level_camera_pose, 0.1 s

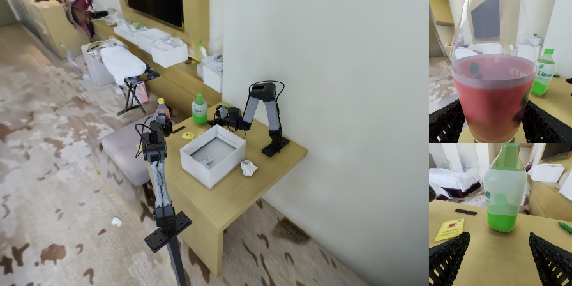R -11 956 1283, -79 21 58, 59 -3 81, 93. L -301 876 1156, 0 1 100, 100 4 0, 74. Camera 1040, 0 67 74, 100 0 0
R497739571421521558559497581093 L425719539500501600600504500074

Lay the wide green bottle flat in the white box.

R495734574423512563563501578094 L425720539500503600600503500060
